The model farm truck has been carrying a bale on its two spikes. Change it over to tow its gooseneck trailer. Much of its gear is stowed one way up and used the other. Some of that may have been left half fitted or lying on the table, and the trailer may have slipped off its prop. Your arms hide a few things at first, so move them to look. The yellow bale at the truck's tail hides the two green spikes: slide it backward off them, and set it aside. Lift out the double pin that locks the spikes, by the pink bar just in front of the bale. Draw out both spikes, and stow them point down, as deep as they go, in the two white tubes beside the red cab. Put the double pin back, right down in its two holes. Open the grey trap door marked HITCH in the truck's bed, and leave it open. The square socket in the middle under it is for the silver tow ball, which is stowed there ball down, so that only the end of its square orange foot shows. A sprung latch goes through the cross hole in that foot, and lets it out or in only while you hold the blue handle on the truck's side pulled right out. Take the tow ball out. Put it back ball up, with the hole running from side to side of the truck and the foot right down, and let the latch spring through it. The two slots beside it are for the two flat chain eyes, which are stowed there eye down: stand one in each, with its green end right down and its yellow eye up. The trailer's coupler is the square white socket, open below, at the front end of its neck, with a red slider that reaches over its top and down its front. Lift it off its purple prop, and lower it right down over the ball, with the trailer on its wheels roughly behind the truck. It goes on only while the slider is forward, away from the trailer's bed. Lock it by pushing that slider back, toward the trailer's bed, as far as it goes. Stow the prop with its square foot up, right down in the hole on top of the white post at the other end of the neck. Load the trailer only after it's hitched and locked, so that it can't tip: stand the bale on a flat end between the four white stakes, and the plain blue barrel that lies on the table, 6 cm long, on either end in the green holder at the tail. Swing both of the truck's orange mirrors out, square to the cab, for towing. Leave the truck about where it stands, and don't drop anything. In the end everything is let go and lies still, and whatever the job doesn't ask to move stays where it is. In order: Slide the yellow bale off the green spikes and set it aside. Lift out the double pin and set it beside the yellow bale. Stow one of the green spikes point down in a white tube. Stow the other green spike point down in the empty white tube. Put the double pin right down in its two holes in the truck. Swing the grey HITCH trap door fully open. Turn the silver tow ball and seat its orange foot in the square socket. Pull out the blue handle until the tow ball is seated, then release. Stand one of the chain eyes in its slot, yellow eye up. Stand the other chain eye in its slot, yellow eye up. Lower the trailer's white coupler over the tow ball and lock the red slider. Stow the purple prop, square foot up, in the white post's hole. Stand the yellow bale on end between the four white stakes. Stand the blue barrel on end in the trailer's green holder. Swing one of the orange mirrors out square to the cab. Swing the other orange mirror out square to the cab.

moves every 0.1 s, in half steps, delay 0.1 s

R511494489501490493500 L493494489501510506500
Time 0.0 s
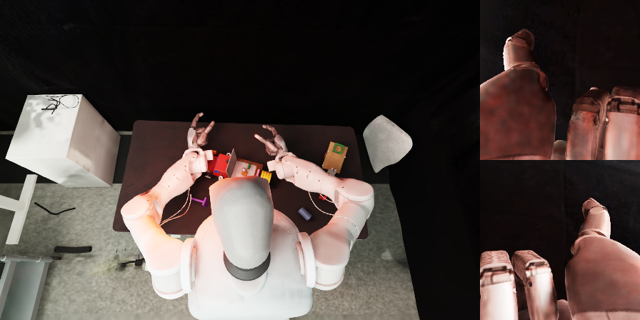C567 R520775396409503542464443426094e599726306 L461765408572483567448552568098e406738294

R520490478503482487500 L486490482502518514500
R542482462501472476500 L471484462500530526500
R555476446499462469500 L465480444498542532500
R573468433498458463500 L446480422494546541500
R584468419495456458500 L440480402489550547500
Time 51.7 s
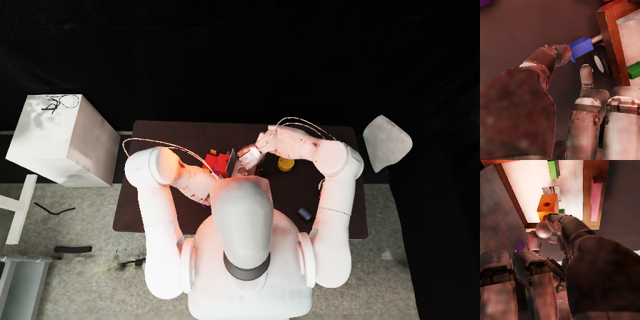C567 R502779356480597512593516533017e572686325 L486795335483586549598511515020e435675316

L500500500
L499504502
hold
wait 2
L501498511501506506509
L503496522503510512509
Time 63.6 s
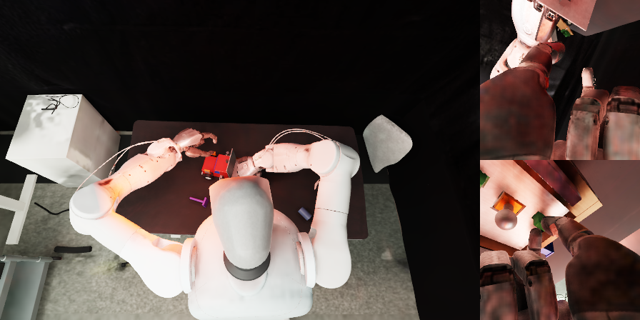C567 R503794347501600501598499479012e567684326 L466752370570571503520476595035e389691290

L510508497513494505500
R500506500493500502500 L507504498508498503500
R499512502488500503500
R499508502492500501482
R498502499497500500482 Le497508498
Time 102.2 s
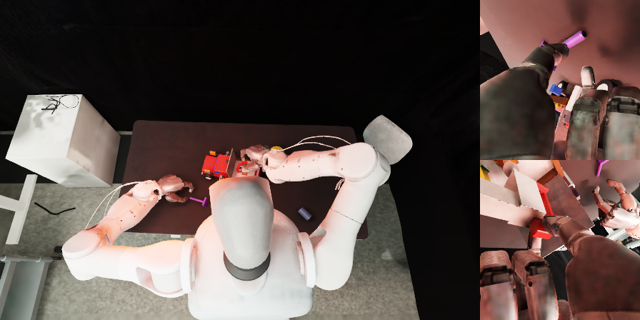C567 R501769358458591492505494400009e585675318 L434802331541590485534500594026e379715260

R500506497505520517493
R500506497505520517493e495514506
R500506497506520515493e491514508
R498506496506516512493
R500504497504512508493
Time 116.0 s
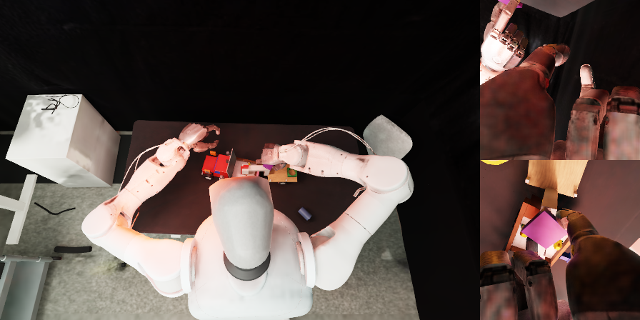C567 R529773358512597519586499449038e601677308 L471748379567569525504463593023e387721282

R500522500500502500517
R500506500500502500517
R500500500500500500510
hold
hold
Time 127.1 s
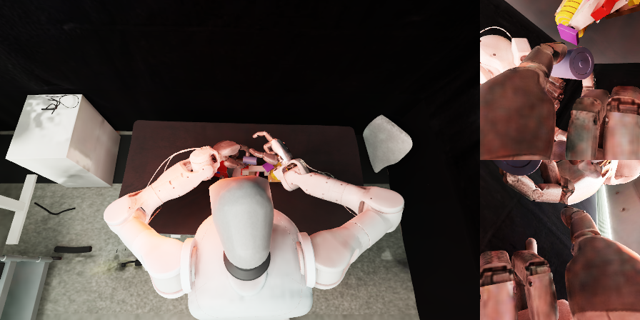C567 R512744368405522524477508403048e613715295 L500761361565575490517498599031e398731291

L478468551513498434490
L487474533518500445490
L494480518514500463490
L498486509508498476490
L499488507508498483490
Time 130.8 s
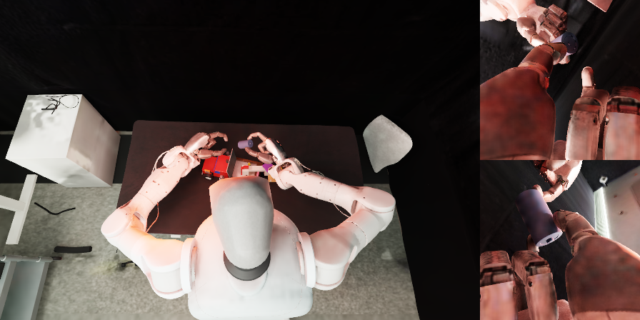C567 R508747370405523522480510403031e611720295 L477756372592538504506474596028e394736281

R594532487506494467490 L407586493493486528485
R611536485504494460490 L422584492490488525486
R618540483500494457490 L438578495490488523493
R619546481497494455490 L462562496494492518500
R617550480494496452490 L481546495496494512500
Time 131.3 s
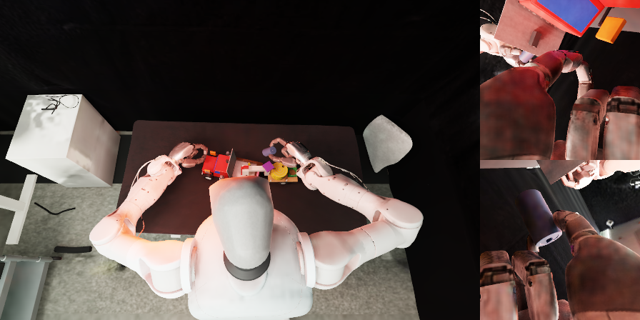C567 R534757366418554517491518402031e621709282 L456777371580559511500482598000e389732275

R607558477487496452490 L491522498
R601568475481496452490 L497506500
R574570477481496462490
R547570479479496471490
R521556486485496483490
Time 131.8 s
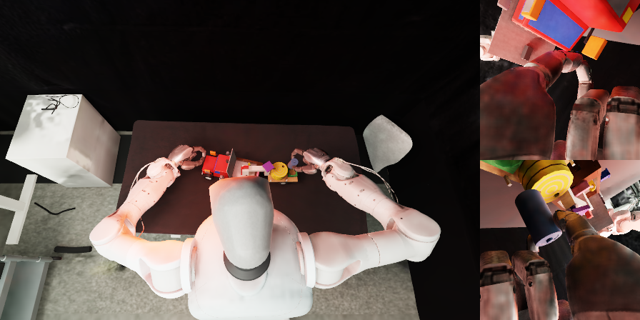C567 R559774359446584503501505400031e625702273 L454782370577563512498484599000e389732274

R504538495494498495490
R500520497
hold
hold
hold
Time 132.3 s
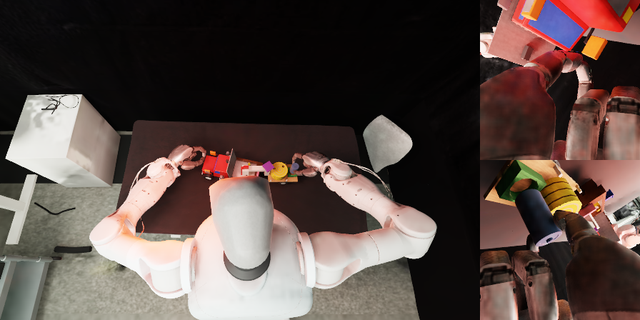C567 R560781358450587498503500400031e624704275 L454782370577563512499484599000e389732274

R500506500
R498512499500500497490
R498526499
R498538499
R498524499
R501510498
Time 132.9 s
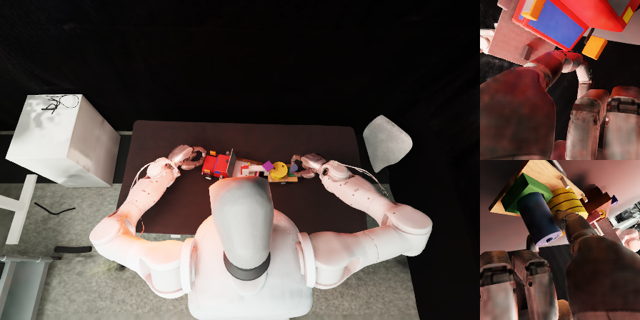C567 R560786358451587498503500400031e624706277 L454782370577563512499484599000e389732274

hold
hold
hold
R500500500500500500517 L519514502
R500500500500500500517 L536530503500502500500
R500500500500500500510 L536530503
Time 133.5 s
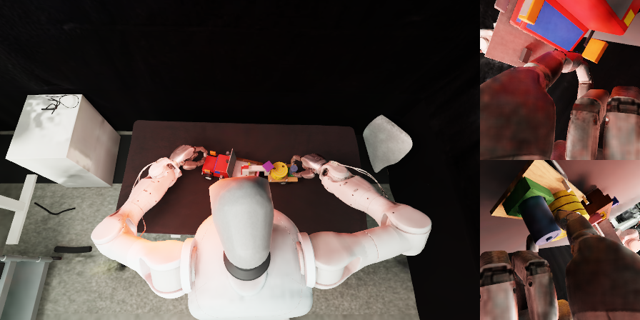C567 R560787358451587498503499400038e624706277 L457784371577563511499483599000e390733275

L528522504
R510480500 L514510511
R521460499 L505502519
R537448501503500500506 L500500526
R547446501504498501506 L499500530
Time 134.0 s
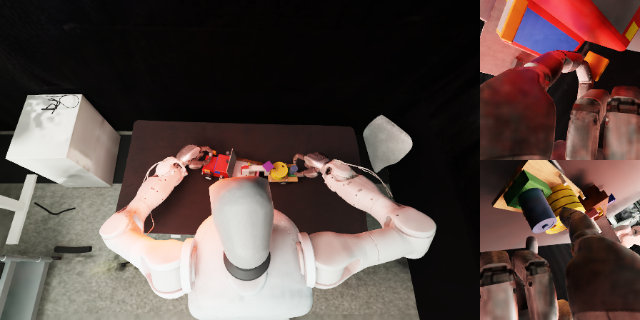C567 R563782358452587498503500400045e625703274 L462788374577563511499484599000e394737279

R566448501504500498513 L507500531
R581450497505502497511 L512500530
R565462498505502497505 L519498525
R547474499 L522498520
R523486500 L523500516
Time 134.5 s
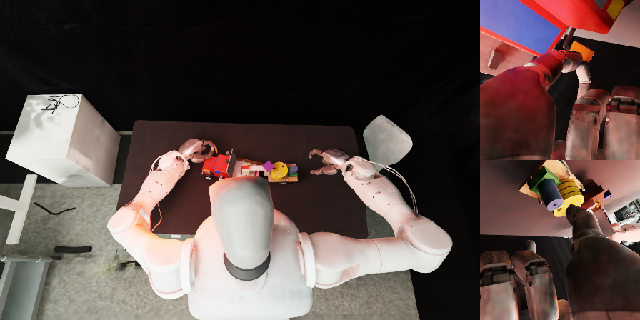C567 R580770357453588502503504400058e627697265 L464787382577563511499484599000e398739285

R504496501 L524502511
L504502495
L485500480
L468500457
L462500438
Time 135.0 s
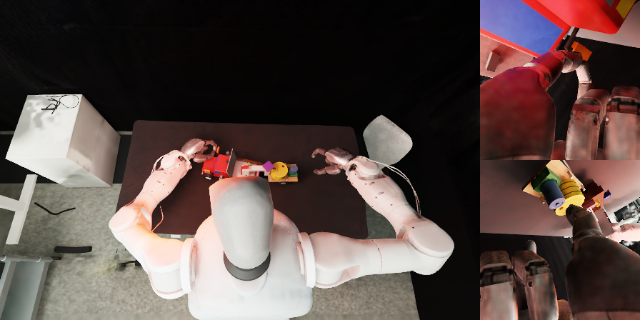C567 R581769357453588502503504400058e627696264 L465787380577563511500484599000e398739284

L473502441
L487502449
L486502463
L480502474
L481500475
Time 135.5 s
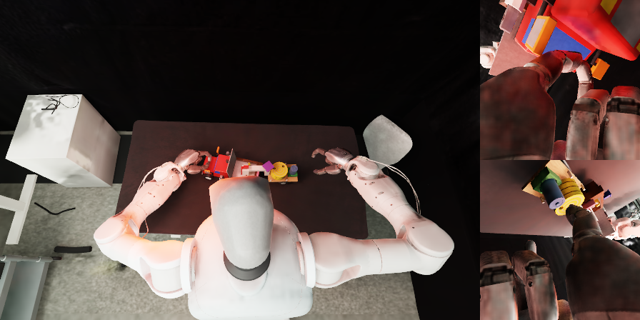C567 R581769357453588502503504400058e627696264 L460788367577563511500484599000e390735274

L480500474
L484502472
L488502470
L493500469
L496500469
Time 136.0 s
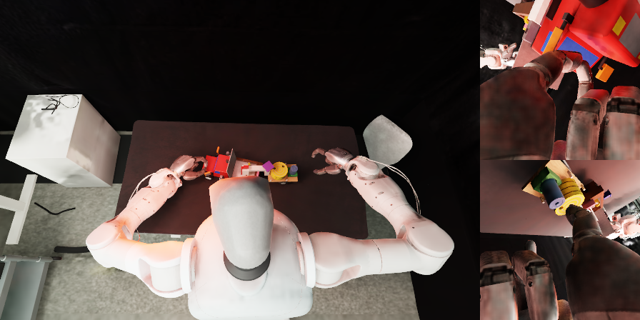C567 R581769357453588502503504400058e627696264 L456787359577563511500483599000e386731269

L501502470
L503502470
L511502470
L515502471
L511500483
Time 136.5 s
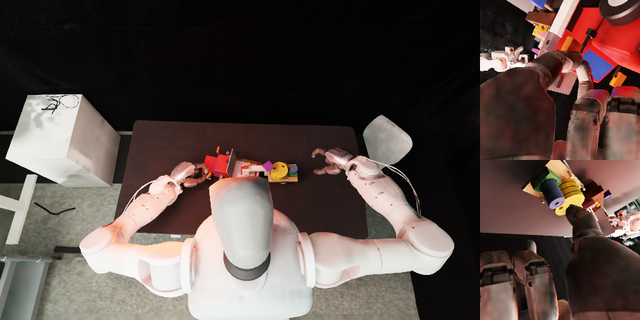C567 R581769357453588502503504400058e627696264 L458788351577563511500483599000e384728265

L506498492
L489488507500500500514
L471480521500500500506
L460456512500500500530
L458434498500500500529
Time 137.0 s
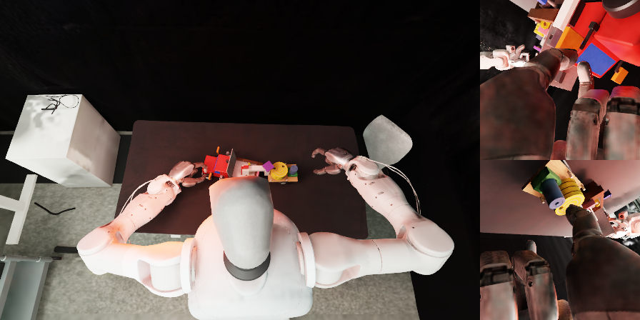C567 R581769357453588502503504400058e627696264 L455784352577562510500484599012e383726264

L465446496500498500530
L474464497500498500518
L488482499500500500508
L497496500
hold
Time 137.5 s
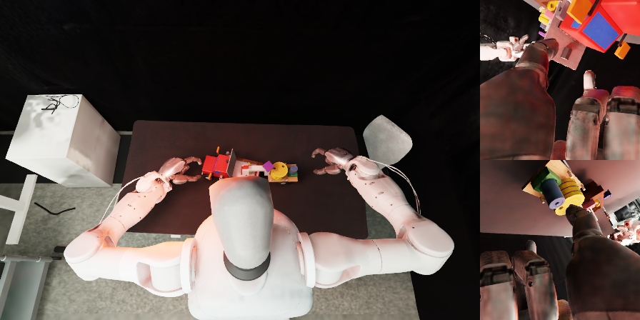C567 R581769357453588502503504400058e627696264 L449774351577562511499484599048e380718260

hold
hold
hold
hold
hold
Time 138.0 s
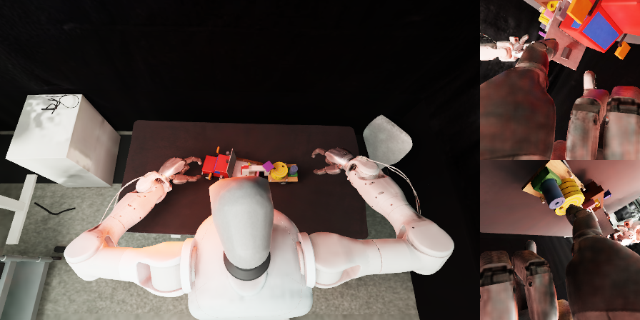C567 R581769357453588502503504400058e627696264 L449774351577562511499484599048e380718260

hold
hold
hold
hold
hold
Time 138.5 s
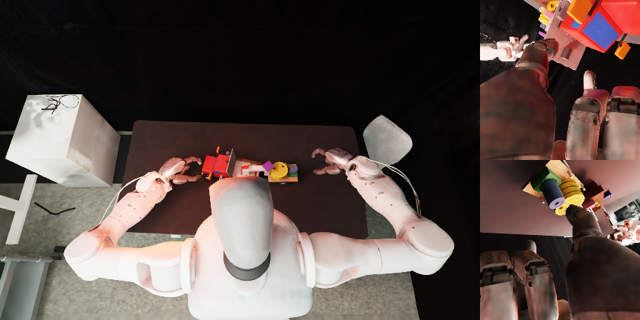C567 R581769357453588502503504400058e627696264 L449774351577562511499484599048e380718260

hold
hold
hold
hold
hold
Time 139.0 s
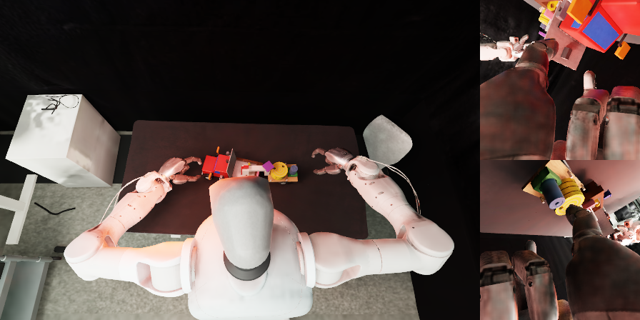C567 R581769357453588502503504400058e627696264 L449774351577562511499484599048e380718260

done
